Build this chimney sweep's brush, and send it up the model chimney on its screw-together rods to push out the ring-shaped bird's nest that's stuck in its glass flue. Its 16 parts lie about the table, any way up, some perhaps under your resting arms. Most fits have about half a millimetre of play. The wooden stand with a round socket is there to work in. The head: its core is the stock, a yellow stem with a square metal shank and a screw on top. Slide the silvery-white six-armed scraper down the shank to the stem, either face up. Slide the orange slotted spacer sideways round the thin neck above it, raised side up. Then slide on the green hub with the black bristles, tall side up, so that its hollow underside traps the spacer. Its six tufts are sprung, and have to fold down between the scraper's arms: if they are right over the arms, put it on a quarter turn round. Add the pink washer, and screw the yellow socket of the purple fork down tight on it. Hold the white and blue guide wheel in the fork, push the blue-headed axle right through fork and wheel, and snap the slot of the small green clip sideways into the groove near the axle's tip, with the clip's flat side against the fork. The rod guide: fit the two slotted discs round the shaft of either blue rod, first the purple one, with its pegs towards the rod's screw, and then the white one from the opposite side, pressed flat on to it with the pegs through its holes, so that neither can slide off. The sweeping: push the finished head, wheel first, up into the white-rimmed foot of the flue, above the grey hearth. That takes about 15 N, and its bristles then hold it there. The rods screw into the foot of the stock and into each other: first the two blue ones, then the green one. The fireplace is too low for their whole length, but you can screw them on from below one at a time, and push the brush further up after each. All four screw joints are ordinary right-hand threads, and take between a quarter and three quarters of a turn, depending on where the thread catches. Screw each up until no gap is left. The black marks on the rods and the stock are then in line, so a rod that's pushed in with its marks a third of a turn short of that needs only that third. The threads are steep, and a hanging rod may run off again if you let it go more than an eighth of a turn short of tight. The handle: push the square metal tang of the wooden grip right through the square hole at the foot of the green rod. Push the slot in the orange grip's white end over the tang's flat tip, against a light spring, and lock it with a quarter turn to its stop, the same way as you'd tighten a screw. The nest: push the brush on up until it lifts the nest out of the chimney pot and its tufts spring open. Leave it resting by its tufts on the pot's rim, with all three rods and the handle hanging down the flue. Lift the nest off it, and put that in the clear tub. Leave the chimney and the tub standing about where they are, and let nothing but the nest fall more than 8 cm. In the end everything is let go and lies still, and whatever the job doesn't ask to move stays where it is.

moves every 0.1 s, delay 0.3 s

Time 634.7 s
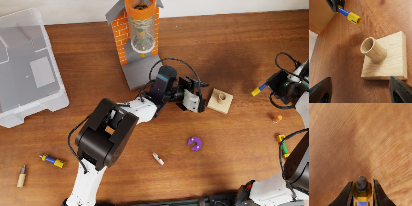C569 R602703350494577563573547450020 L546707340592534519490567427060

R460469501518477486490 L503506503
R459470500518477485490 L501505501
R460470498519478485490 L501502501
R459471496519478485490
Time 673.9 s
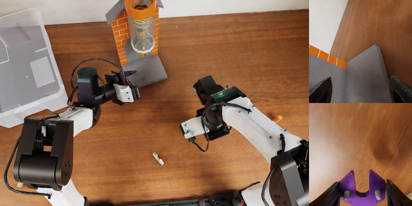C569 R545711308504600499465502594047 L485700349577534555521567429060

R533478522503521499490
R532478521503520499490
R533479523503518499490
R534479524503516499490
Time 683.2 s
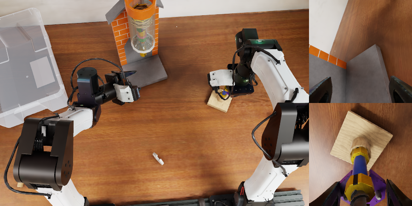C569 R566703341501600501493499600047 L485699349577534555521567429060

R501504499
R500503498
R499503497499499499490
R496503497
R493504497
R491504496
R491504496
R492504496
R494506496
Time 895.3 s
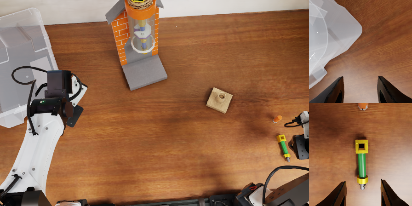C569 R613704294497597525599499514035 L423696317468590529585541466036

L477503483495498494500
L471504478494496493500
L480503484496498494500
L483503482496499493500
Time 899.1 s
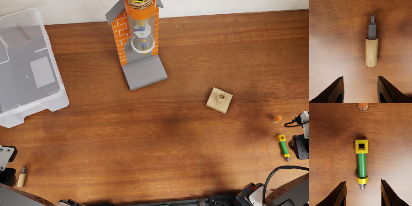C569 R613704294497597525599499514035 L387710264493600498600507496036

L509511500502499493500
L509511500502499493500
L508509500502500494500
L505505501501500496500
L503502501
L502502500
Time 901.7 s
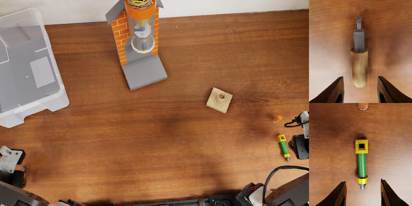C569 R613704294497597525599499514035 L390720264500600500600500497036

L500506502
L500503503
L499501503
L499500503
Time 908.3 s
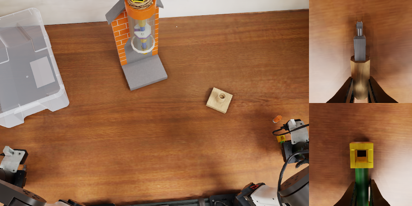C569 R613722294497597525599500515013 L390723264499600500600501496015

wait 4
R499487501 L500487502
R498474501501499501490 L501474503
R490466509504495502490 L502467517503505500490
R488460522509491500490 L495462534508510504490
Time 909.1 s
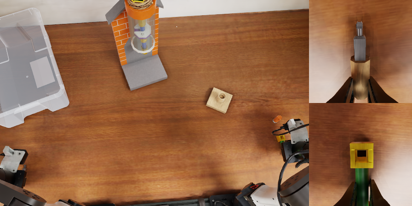C569 R613722295496597525599500515013 L391723264500600500600500496015

R485462528511488501490 L495465540510511503490
R479468527511486503490 L502472542510512501490
R475472527512485504490 L507477544510514500490
R474474526512486505490 L509480542510514499490
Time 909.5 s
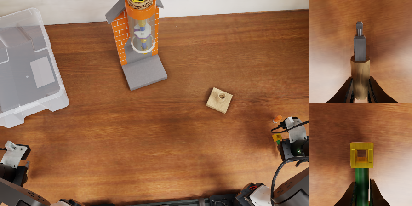C569 R607716295489597523598506521013 L394717268505600499599495489015

R473473524512486506490 L513481541509514497490
R471472523512486506490 L516483541509514496490
R471472522513486506490 L517485541508514495490
R470471520513485507490 L520484539508514495490
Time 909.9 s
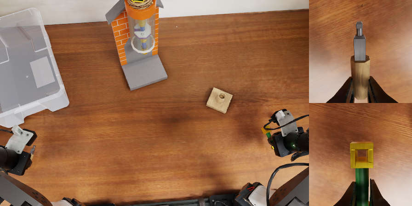C569 R597712300478594527593511535013 L398712280508600506596494473015

R468470519513485508490 L523484539508514494490
R468470518513485507490 L524483538508514494490
R467469516513486508490 L526483536508514494490
R466468513512486508490 L528483535508514494490
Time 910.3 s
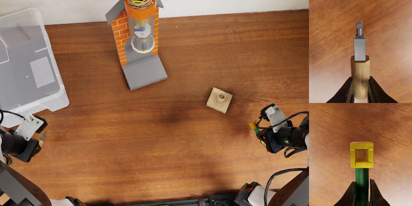C569 R584707304464589528584518551013 L407709293516598510589490456015

R466469512512486509490 L530483534508514493490
R466468511512486509490 L532483532507514493490
R466467508512486510490 L534482530507514493490
R465466507512487511490 L536481530507514492490
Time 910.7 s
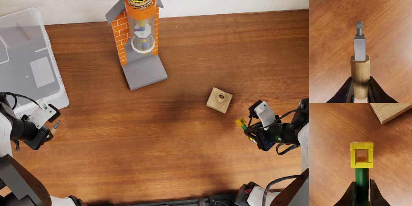C569 R574703305453584526575522563013 L416706301524596512581487443015

R466466505512487511490 L537482528507514492490
R465466503512487511490 L538483526506514492490
R465465502511487512490 L540483524506514491490
R476470504510491509490 L527486519505510494490
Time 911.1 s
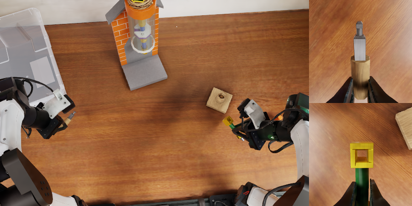C569 R562698304441578522562526574013 L428703309533594511569484430015

R477470503510491509490 L528487516505509493490
R475469499510490510490 L533489516504511493490
R470467496510489511490 L541488517505513491490
R478471500509492509490 L530489514504510493490
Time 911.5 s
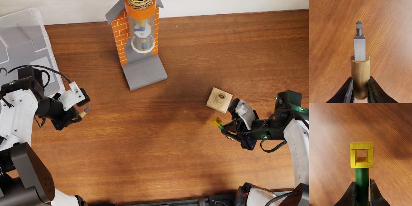C569 R553693303431571517550529582013 L439701314541591508557481420015

R480477502508494508490 L530489512504509493490
R480481502508495508490 L534490512504510492490
R476483499507495508490 L543490512504513491490
R482486499505497507490 L532490511504510493490
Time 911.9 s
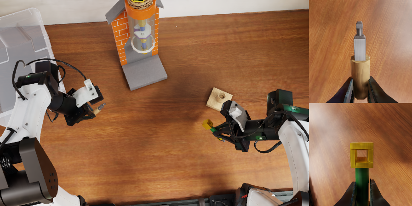C569 R545689300424565511539530587013 L450701317547588504546479414015

R487492498501500506490 L532489510504510492490
R491496500500501505490 L536489508504510492490
R491497499500501504490 L544490507504513491490
R492496499500501504490 L534490506503509492490
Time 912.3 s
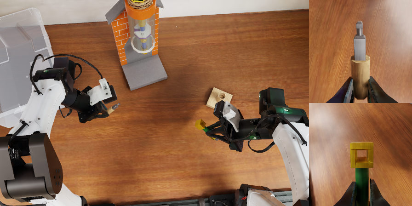C569 R539686300421561510531526591013 L462700318553585498533477409015

R495494499500502504490 L533489506503509492490
R497492499500502503490 L536489504503510491490
R497491500501501503490 L544489502503512490490
R497491500501501503490 L534490503503509491490
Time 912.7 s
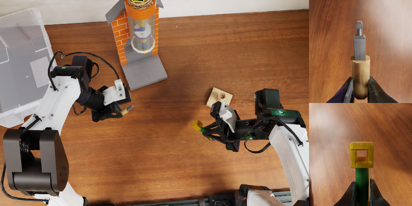C569 R537688299421560509531527591013 L473700317558581491520475405015

R497492500501501503490 L534489502503509491490
R498492501502501503490 L537488500503510491490
R498492501502500503490 L544489497502512490490
R498492500502500503490 L534490499502509491490
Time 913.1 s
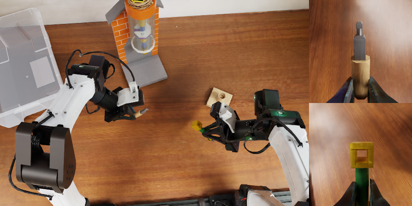C569 R537688299421560509532528591013 L484700315561577483508473404015

R498492500502500503490 L533490498502509491490
R498492500502501503490 L536489495502510490490
R498492501502501503490 L541488492502511490490
R498492500502500503490 L530489496502508491490
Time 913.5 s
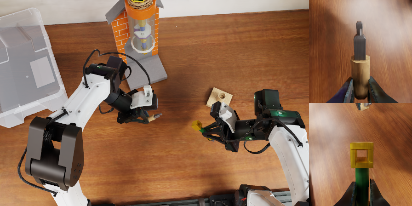C569 R537688299421560509532528591013 L495700312564573475495471404015

R498492501502500503490 L525489498502506492490
R498492501502500503490 L523489499502506493490
R498492501501501503490 L524490498501506493490
R498492501501501503490 L522490498501505493490
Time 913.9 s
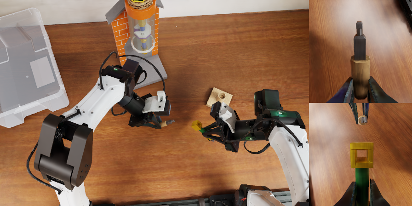C569 R537688299421560510532528591013 L505699307565569467483471406015

R498492501502500503490 L517490500501504494490
R498492501502500503490 L515490502502503494490
R498492501502500503490 L514490502502503494490
R498492501501501503490 L514491501501503495490
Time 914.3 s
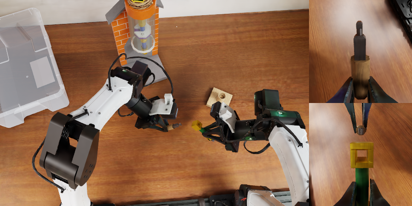C569 R537688299421560510532528591013 L511699304565566463476471407015

R498492501501501503490 L514491502501503495490
R498492501501500503490 L514491502502503495490
R498493501 L512491502502502495490
R498493501 L510491503502501495490
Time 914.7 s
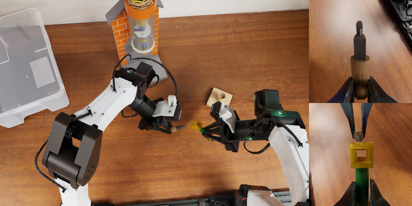C569 R537688299420560510532528591013 L513698303565565460473471408015

R499493501 L508492505502501496490
R499493501 L506492505501501497490
R499493501 L506492505501500497490
R499494501 L506492506502500496490
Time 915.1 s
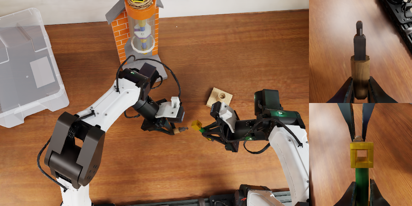C569 R537688299420559510531528591013 L515698302565564459471472409015

R499494501 L506492505501500497490
R499494501 L505492504501500497490
R499494501 L505492505501500497490
R499493501 L505492504501500497490
R499494501 L505492504501500497490
R499494501 L505492504501500497490
R499493501 L505492504501500497490
R499494501 L505492505501500497490
R499494501 L505492505501500497490
R499494501 L504495503
R499494501 L503497502
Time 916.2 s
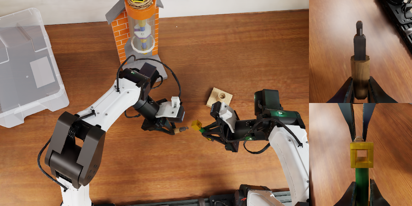C569 R537688299420559510531528591013 L516698302566563459470472409015

R499494501 L502497502
R499494501 L502497502
R500495501 L502498502
R500495502 L502498502
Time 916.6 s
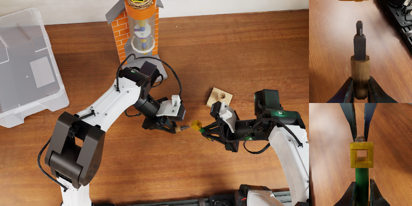C569 R537687299420559510531528591013 L516697303567563460470473408015

R500496502 L502498502
R500496502 L502498502
R501496502 L502498502
R501496502 L502498502
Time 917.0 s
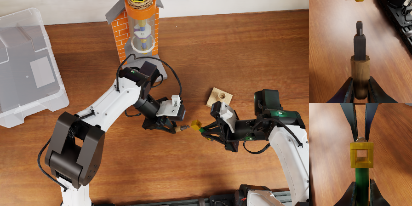C569 R536687299419558509531528591013 L516697303567563460470473408015

R500496502 L502498502
R500496502 L501498501
R500496502
R501496502
R501496502
R501496502
R500496502
R500496502
R500496502
R501496502
R501496502
R500496502
R500496502
R500496502
R501496502
R501496502
R501496502
R500496502
R500496502
R500496502
R501496502
R501496502
R501496502
R500496502
R500496502
R500496502
R501496502
R501496502
R500495502503501499490
R500494502504500499490
R501495501
R501497501
R501497501
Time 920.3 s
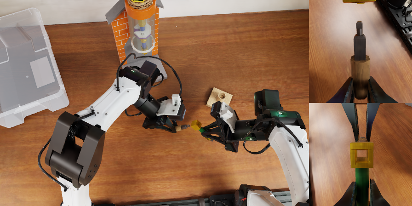C569 R536687299419558510531528591013 L517696303567562460470474408015

R501497501
R501498502500501500490
R501499502
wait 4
R498501501
R496504501
R496505501
R494507498498501501490
R493509497498502501490
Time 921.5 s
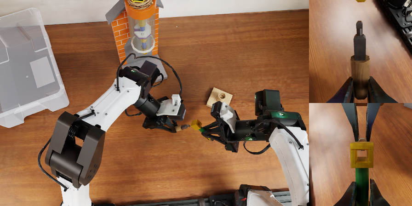C569 R536686300419557511531526591013 L517696303567562460470474408015

R494508496497502501490
R497505495496501501490
R498504496497501501490
R499503496
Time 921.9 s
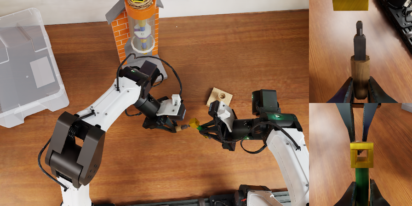C569 R535688301419557513532525592013 L517696303567562460470474408015

R499503496
R499503497
R499503497
R499503497
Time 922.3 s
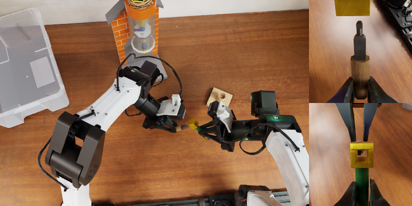C569 R534688300419557513532527591013 L517696303567562460470474408015

R499503497
R499503497
R499503497
R499501498
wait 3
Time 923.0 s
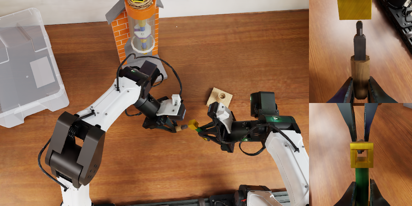C569 R534689300418557512533528590013 L517696303567562460470474408015

hold
R500500499
hold
hold
hold
hold
R500500499
R499500499
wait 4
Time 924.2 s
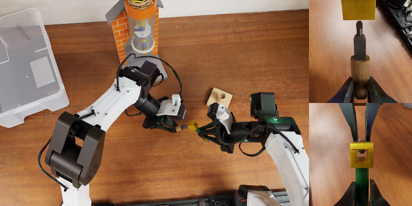C569 R534689299418556512532528590013 L517696303567562460470474408015

R500499500
R499499501
hold
hold
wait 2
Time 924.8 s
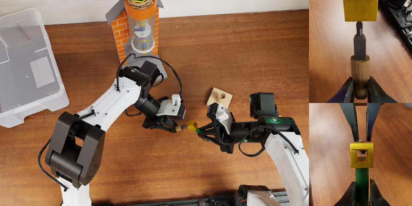C569 R534689299418556512532528590013 L517696303567562460470474408015

hold
R500499502
R500499502
R500499502
R500499502
R500499502
R500499502
R500499502
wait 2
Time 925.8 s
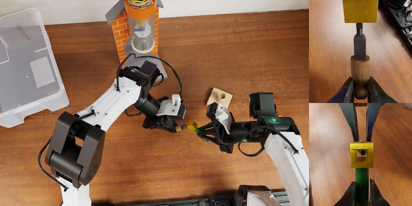C569 R533688299418556512532528590013 L517696303567562460470474408015

R501499502
R501499502
R501499502
hold
R501499502
R499501502
R498502502
R498502502
R499503500
R500503499
R500503499
R499503499
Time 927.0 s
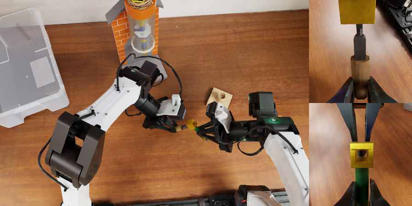C569 R533688300418556513532527591013 L517696303567562460470474408015

R499503499
R500503499
R500503499
R500503499
R500503499
R500503499
R500503499
R500502499
R500502499
R500502499
R500502498
R500502497
R500503497
R500502497
R500502497
R500502497
R500502497
R500502497
R500502497
R500502497
R500502497
R500502498
hold
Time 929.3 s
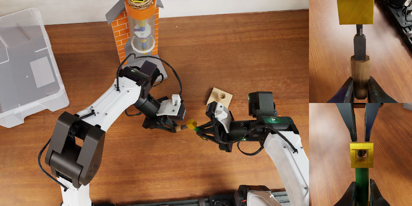C569 R533689300418556512532527591013 L517697303567562460470474408015

hold
hold
R499501500
R498502500
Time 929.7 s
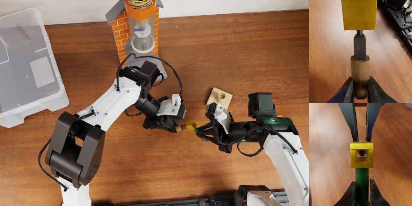C569 R533689299418556512532528591013 L517696303568562460470474409015

R499502501
hold
hold
hold
hold
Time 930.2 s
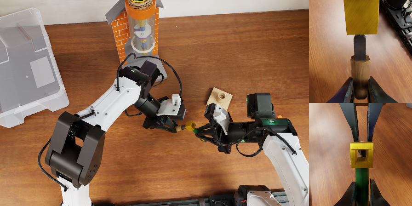C569 R532689299418556512532528591013 L517696303568562460470474409015

hold
R500501502
hold
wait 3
R499501500
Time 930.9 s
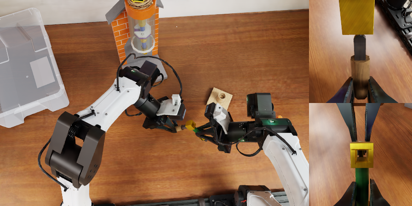C569 R532690300418557513533527590013 L517696303568562460470474409015

R498502500
R497503500
R496503499
R496503499
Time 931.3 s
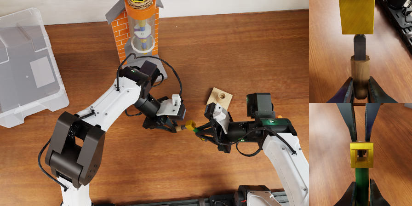C569 R532690300419557513533527591013 L517696303567562460470474408015

R496502499
R498501500
hold
hold
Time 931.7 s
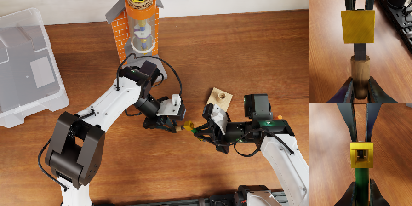C569 R531691300418557512532527591013 L517697303567562460470474408015

hold
R498500500
R497502500
R496503500
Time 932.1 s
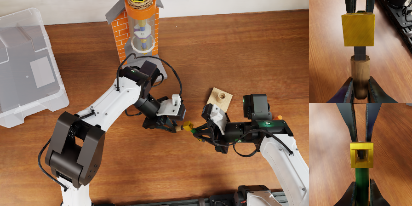C569 R531691300419557512533528590013 L517697303567562460470474408015

R495503500
R495503499 L502498499
R495504498 L503498498
R494504497 L504497498
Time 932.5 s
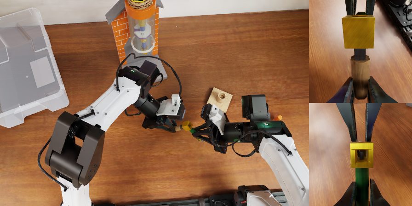C569 R530692300418556513533527591013 L516697304567563460470474408015

R494505497 L505497497
R495504496 L506496496499501497490
R497503496 L507496496499501497490
R497503496 L508495495498502497490
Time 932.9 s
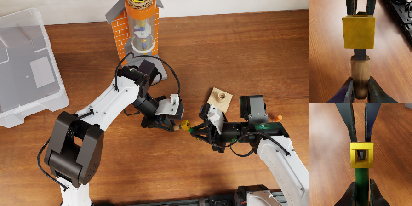C569 R529693301418556514533526591013 L515698304566565461471474408015

R497503496 L508495495498502497490
R497503496 L509495496499501496490
R498503496 L509495497500501496490
R498503496 L509495496499502496490
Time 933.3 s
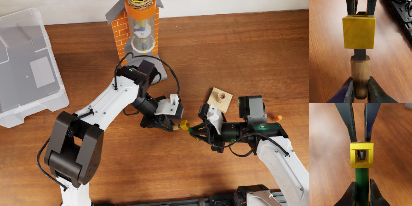C569 R529693301418556514533526591013 L515698304565565461472473408015

R498503496 L509495496499502496490
R498503496 L509495496499501496490
R498503496 L509495496499501496490
R498502497 L509495496499501496490
R498502497 L509495496499502496490
R498502497 L509495496499502496490
R498502497 L509495496499501496490
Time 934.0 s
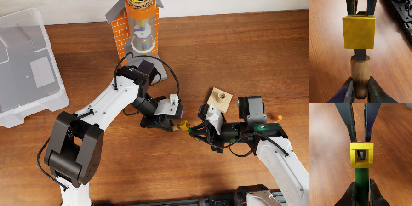C569 R528693301418556514533527590013 L514698304565565461472473408015

R498502497 L509494496499501496490
R497504497 L509495496499501496490
R496505497 L509495496499501496490
R494506497 L509494496499501496490
R494506497 L510494495498502495490
R493507497 L511493494498502495490
R493507497497499499490 L513493494498502494490
R495507496497499499490 L514492494498502494490
